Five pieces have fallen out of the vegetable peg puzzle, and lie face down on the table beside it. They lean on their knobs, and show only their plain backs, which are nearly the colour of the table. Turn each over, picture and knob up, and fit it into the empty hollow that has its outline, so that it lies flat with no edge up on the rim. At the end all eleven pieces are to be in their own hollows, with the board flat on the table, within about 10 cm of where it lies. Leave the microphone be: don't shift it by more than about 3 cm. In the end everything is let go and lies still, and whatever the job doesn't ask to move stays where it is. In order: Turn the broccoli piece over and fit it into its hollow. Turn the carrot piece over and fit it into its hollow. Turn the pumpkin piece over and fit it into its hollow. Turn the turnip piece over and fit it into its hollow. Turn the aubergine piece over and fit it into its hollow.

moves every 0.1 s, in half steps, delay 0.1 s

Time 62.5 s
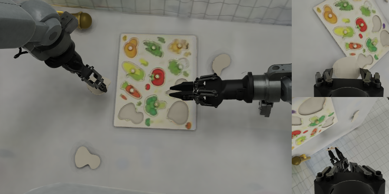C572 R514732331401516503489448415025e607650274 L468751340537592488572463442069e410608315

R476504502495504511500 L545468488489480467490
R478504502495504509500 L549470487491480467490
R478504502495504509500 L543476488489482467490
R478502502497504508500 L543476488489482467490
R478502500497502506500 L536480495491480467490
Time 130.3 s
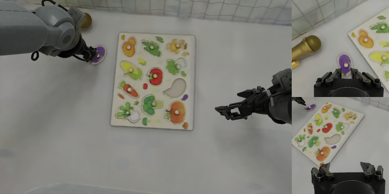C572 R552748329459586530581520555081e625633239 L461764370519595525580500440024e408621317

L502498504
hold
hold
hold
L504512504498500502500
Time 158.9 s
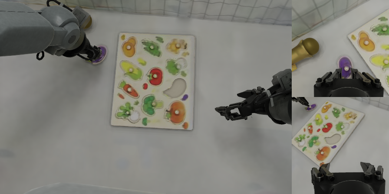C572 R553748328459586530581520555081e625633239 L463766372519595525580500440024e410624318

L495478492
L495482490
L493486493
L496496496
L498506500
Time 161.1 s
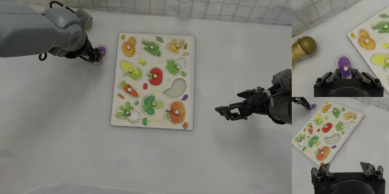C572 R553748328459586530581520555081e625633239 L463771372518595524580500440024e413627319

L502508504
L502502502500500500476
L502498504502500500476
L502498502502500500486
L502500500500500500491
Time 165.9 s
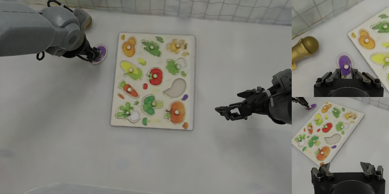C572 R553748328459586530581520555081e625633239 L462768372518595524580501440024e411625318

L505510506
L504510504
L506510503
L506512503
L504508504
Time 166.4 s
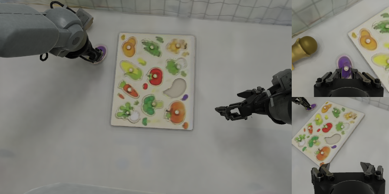C572 R553748328459586530581520555081e625633239 L463771373517595524580501440024e413627319

L502502502498500500476
L504500502500500498476
L504498502500500500486
L502500500500500500491
L502500500500500500491
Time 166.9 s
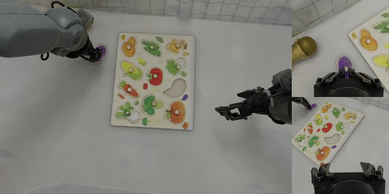C572 R553748328459586530581520555081e625633239 L463772373517596524580500440010e414628319

L502498500500500500491
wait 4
L498500498
L498500498502500500491
hold
hold
hold
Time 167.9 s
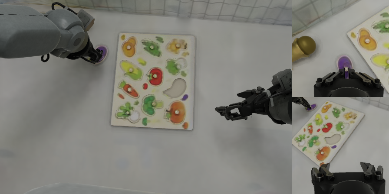C572 R553748328459586530581520555081e625633239 L464772373517595524580501440010e414628319

L496500502
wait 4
L498500500500500500515
L500498500500500500515
L500494500500500500513
L500490498
L498482496
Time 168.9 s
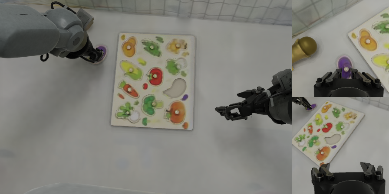C572 R553748328459586530581520555081e625633239 L463771373518595525580501440024e413627319

L498474496
L497472494
L497474492
L495478490
L495480490
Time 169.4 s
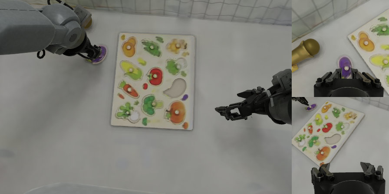C572 R553748328459586530581520555081e625633239 L463765372518595525580501440024e411623318

L495484488
L495488488500500498500
L497498492
L500508498
L504512500
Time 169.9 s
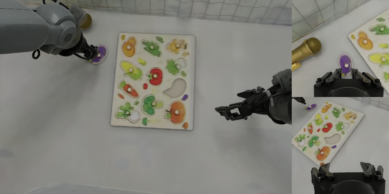C572 R553748328459586530581520555081e625633239 L461762371518595525580500440024e408620317

L502508498
hold
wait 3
L506514503
L509526505498500500500
L509524505
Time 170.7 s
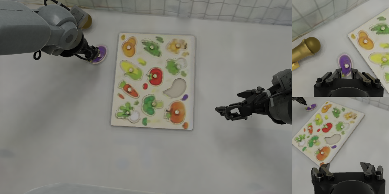C572 R553748328459586530581520555081e625633239 L462765371518595525580500440024e409622317

L507518507
L507516505
L506516503
L506512503
L507510505
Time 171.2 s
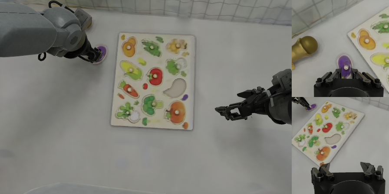C572 R553748328459586530581520555081e625633239 L463770372518595524580500440024e412626319

L506510503
L504510504
L504508504
L504504504498500500476
L504500502498500500476
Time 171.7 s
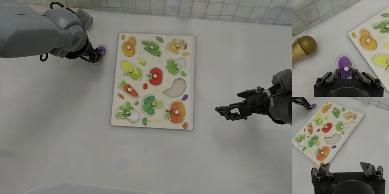C572 R553748328459586530581520555081e625633239 L463772373518595524580500440020e413628319

L504500502500500500486
L502500500500500500491
L502500500500500500491
L502500500500500500491
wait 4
L500500498
L498502498
hold
hold
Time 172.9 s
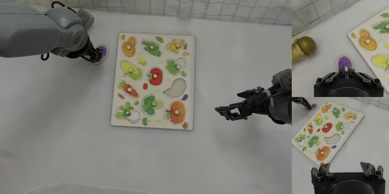C572 R553748328459586530581520555081e625633239 L464772373518596524580500440010e414628319

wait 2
L498498500502500500515
L498498500502500500515
L498494498500500500513
L498488502
L498478500
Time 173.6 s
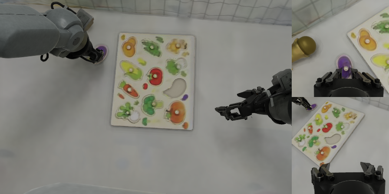C572 R553748328459586530581520555081e625633239 L464771373518595524580500440024e413628319

L498472498
L496470496
L495474494
L495476490
L493478491
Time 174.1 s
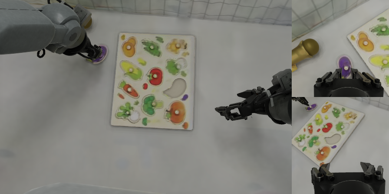C572 R553748328459586530581520555081e625633239 L463765372518595524580500440024e411623318

L491482491
L491486491
L495498494
L500508498
L500512500
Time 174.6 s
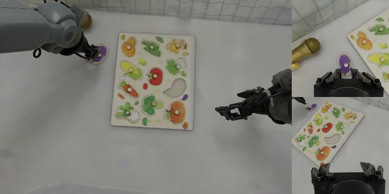C572 R553748328459586530581520555081e625633239 L462762371518595524580500440024e409620317

L500506500
hold
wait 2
L505514506
L509524507
L509524505
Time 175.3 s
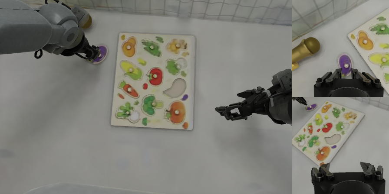C572 R553748328459586530581520555081e625633239 L462765371518595524580500440024e410622318

L507518507502498498500
L507514507
L504516504
L506512503
L507510505
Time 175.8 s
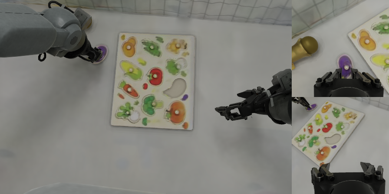C572 R553748328459586530581520555081e625633239 L463769373518595525581500441024e412626318

L506510503
L506510503
L506508501
L506504501500500500476
L504500502500500500476
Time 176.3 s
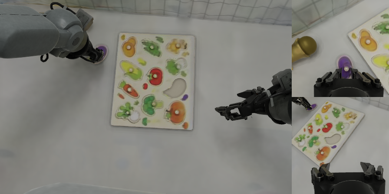C572 R553748328459586530581520555081e625633239 L464772373518595525581500441020e413628319

L504500502500500500486
L502500500500500500491
L502500498500500500491
L502500498500500500491
hold
hold
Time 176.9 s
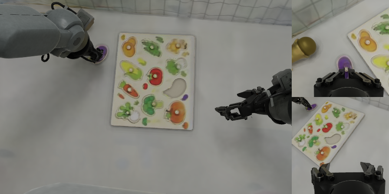C572 R553748328459586530581520555081e625633239 L464772373518595525581500441010e413628319

hold
hold
L498500500
L496500498
L496500498
L496500500
L496500500
L496500500
L496500502
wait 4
L500498500500500502515
L500498500500500502515
L502492498500500500513
L502490498
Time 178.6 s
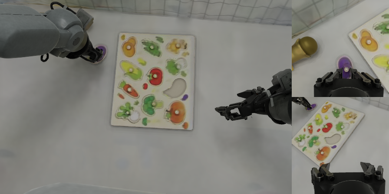C572 R553748328459586530581520555081e625633239 L463771373518595525581501441022e413628319

L500480498
L498474496
L497472494
L495474492
L495478490
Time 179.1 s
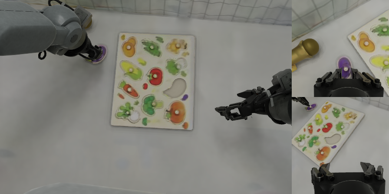C572 R553748328459586530581520555081e625633239 L463766373518595525581500441024e411624318

L493480493
L495484490
L493486491
L495498492
L498506498
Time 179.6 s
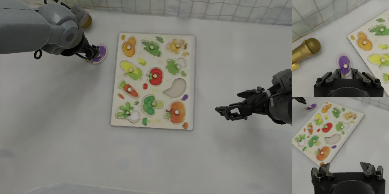C572 R553748328459586530581520555081e625633239 L462762371518595525581500441024e409620317

L500510500
L502508500
L502504500
hold
hold
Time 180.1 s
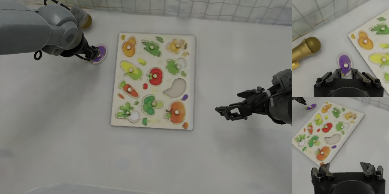C572 R553748328459586530581520555081e625633239 L462763371518595525581500441024e409621317

hold
L504514504
L507526507
L507524505
L507518507
L507514507
L507514505
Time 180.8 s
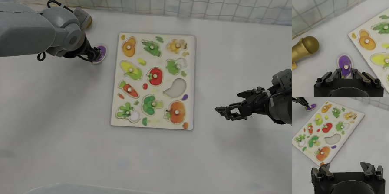C572 R553748328459586530581520555081e625633239 L462768372517595525581501441024e411625318

L505510506
L507510505
L507510505
L506510503
L504506504
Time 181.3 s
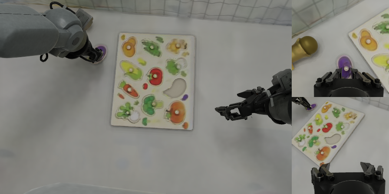C572 R553748328459586530581520555081e625633239 L463771373517595525581501441024e413628319

L504502502500502500476
L504500502500502500476
L504500500500500500486
L500500500500500500491
L502500500500500500491
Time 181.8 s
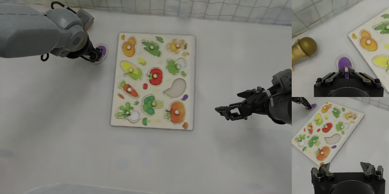C572 R553748328459586530581520555081e625633239 L463772374518595525580501440010e413628319

L502500498500500500491
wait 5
L500500498
hold
hold
hold
hold
L498498500500500498515
L500498500500500498515
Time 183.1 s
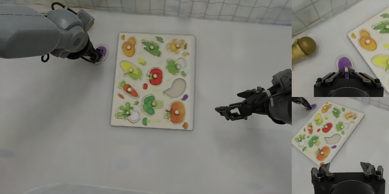C572 R553748328459586530581520555081e625633239 L464772373518595525580501440011e413628319

L498494502500500500513
L500488502
L498478500
L498474498
L496472496
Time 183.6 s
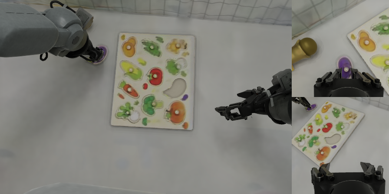C572 R553748328459586530581520555081e625633239 L464769373518595525580500440024e412626319

L495474494
L493478493
L493480491
L491484489
L491486489
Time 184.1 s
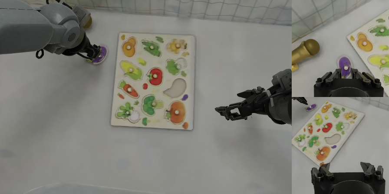C572 R553748328459586530581520555081e625633239 L463763372518595525580500440024e410621318

L491498495
L496508500
L498512500
L500510500
L498504500
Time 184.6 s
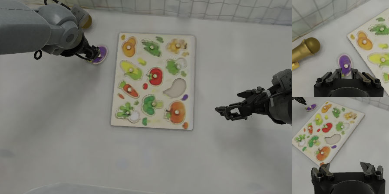C572 R553748328459586530581520555081e625633239 L462763371518595525580500440024e409621317

hold
hold
L502514504
L505526506
L506526503498500500500
L505520506
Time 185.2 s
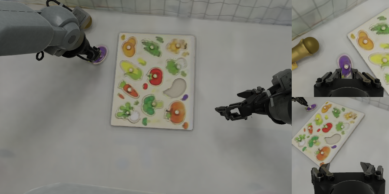C572 R553748328459586530581520555081e625633239 L463766371518595525580500440024e410623318

L505516508
L504516504
L506512501498500500500
L506510503
L505510506
